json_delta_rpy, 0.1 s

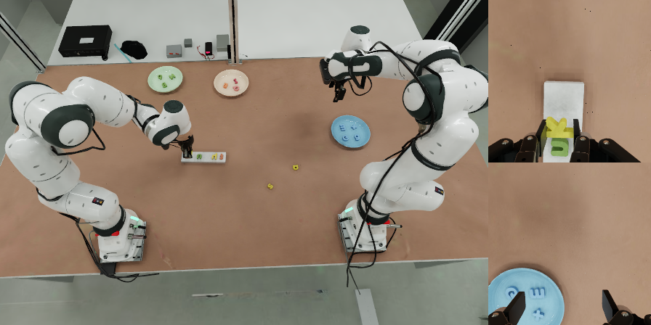R 548 -461 183, -1 1 -100, 100 3 -1, 89. L 325 239 54, -1 1 -100, 100 -2 -1, 33. Camera -311 2 1197, 45 -2 -89, -4 -100 0

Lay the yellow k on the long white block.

{"left": {"position": {"x": -0.3, "y": 0.2, "z": -1.0}, "grip": 0.00}}
